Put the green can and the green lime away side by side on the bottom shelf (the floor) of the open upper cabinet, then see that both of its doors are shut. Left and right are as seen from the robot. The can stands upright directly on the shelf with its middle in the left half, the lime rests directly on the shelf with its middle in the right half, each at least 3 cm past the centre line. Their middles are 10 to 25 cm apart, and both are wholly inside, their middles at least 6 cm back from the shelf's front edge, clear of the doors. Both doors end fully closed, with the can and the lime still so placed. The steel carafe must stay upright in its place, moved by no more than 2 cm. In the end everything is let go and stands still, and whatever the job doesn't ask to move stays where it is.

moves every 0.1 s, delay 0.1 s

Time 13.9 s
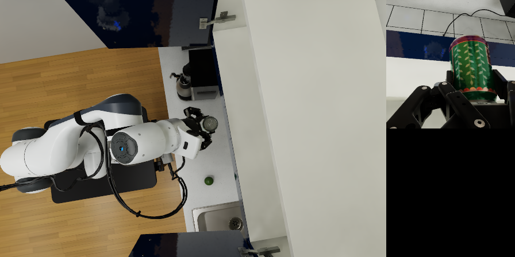C586 R517669265558579520467500594055e370662236

R563501521
R576501525
R582500527
R584499528
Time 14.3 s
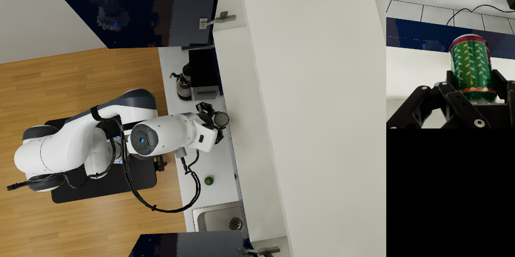C586 R532671271558579520466501594055e382662238

R584497528
R578499526
R570502523
R551507516
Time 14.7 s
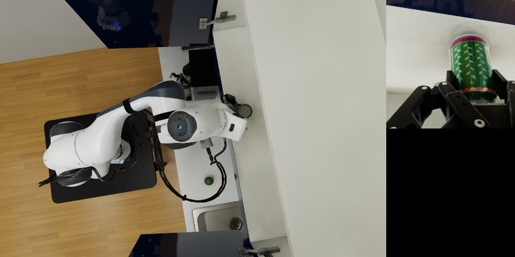C586 R549672277558579520467501594055e399664241

R533510510
R518506506
R509504504
R507504503
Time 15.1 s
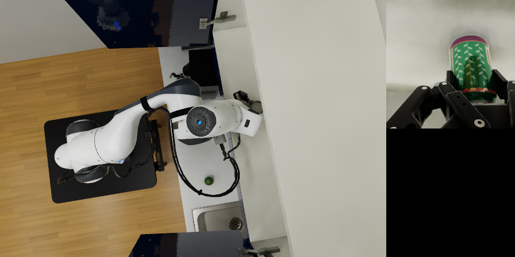C586 R558674280559578521467500594055e409668242

R506504503
R506504503
R506504503
R506504503
R505504502
R503504501
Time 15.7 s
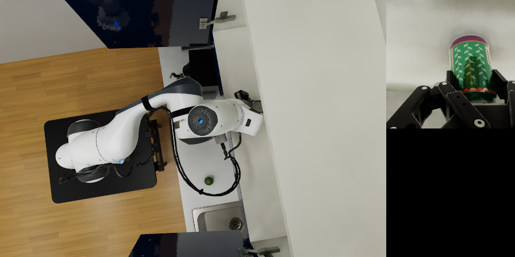C586 R559674280559578521467500594055e410668243

R501504500
R499504500
R498504500
R498504500
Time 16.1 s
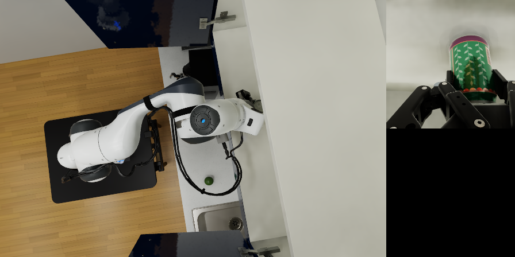C586 R560674280559578521467500594055e412669243

R498504500
R498504500
R498504500
R498504500
R498504500
R498504500500500501532
R498504500500500501532
R498504500500500501532
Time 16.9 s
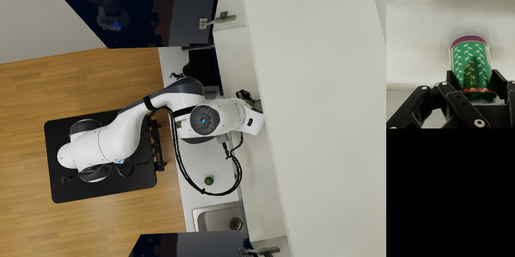C586 R560675280558579521467500594059e412669243

R501497500500500499525
R501490499500500498515
R500488499500500497506
R500489499
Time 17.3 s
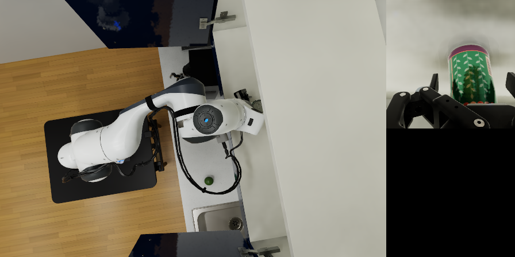C586 R560677281557580520467499594087e412669243

R500491499
R501494499
R501497499
hold
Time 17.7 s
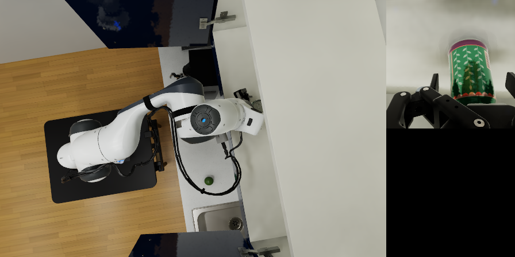C586 R559675280558579520467500594087e411669243

hold
hold
R489500496
R477499491
R457498485
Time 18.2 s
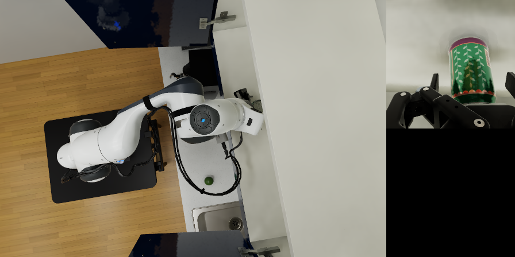C586 R559674280559578520467500594087e410668243

R440497478
R422498472
R410500468
R403507465
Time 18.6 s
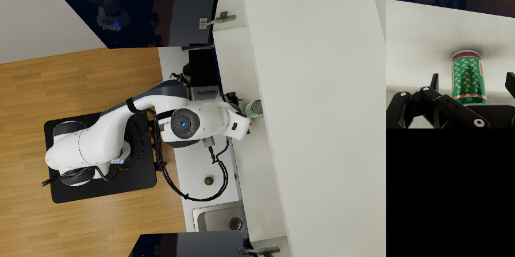C586 R546671275559579518468501595087e397664240

R401514462501499502500
R416537458501501505500
R432557454500504507500
R457576454500506509500
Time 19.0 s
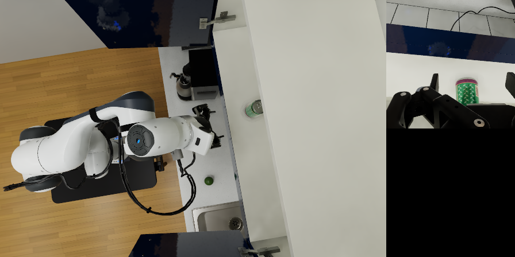C586 R523673264558580516471502596087e373662236

R477586455500507510500
R491589457499507510500
R497588457499508510500
R500585456498508510500
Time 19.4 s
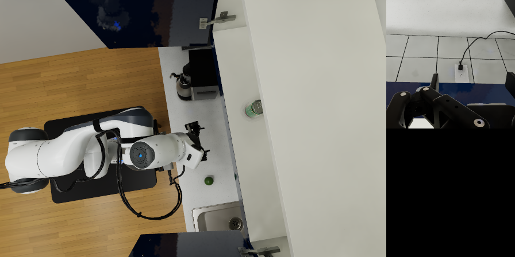C586 R515697251550586511479500598087e364663235

R501583455498509510500
R503581455498510510500
R505581456499511510500
R506581456500511510500
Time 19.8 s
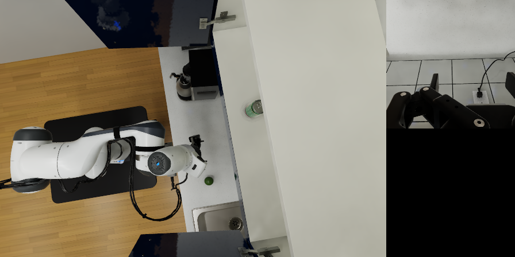C586 R515725236540592504488500599087e368662236

R508581455500511509500
R509581454500512509500
R510581454500512508500
R511581454500512508500
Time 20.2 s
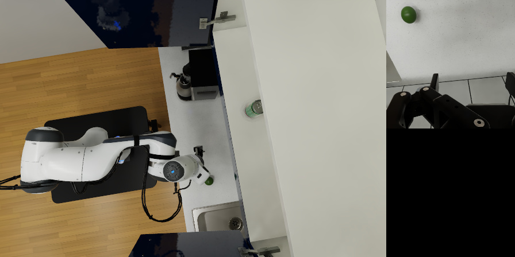C586 R516746225533595501497500600087e377662235

R513581454501512508500
R514581453501513507500
R516581452501513507500
R517581452501513506500
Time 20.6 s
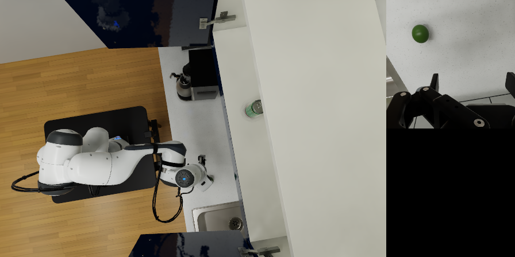C586 R517770212525597498508500600087e392663233

R519580451501513506500
R522580451502514505500
R523581451502514505500
R524578454503513504500
